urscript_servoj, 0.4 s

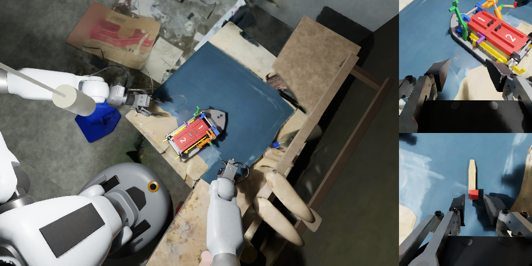R joints 38 68 -119 84 126 -20 16, 559 -171 31, 31 4 -95, 49 -86 13, 31. L joints -17 -8 84 -108 -63 3 11, 462 260 139, 55 -54 -64, -71 -71 -2, 59. Camera 463 -40 1087, 8 11 -99, 81 -59 0
servoj([0.6603, 1.1849, -2.0758, 1.4667, 2.1911, -0.3425, 0.2810]) # right
rq_move(174) # right
servoj([-0.2905, -0.1387, 1.4654, -1.8869, -1.1046, 0.0507, 0.1951]) # left
rq_move(103) # left

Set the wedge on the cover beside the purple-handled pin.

servoj([0.6429, 1.2113, -2.0974, 1.4373, 2.2024, -0.3252, 0.2629]) # right
rq_move(183) # right
rq_move(100) # left
